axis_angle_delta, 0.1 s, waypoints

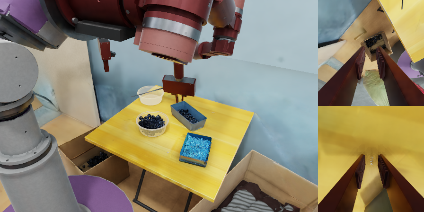R 621 -65 20, 26 6 -96, 26 -97 1, 21. L 451 287 190, 0 1 -100, -62 -78 0, 18. Camera -318 -553 654, 70 47 -53, 55 -83 0

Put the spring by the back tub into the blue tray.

right position: 0.1 0.0 -0.1; rotation: 0.37 0.36 0.86 0.3; gripper: 2.2
left position: 0.0 0.0 0.0; rotation: 0.03 -0.09 1.00 0.6; gripper: 1.9
